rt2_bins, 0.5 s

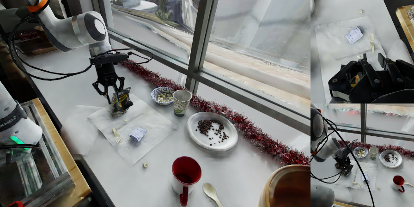R 344 -69 131, -17 -52 -83, -97 23 6, 35. Camera 121 -571 571, 51 55 -66, 74 -67 1

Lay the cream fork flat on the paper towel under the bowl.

1 128 128 128 128 128 128 152
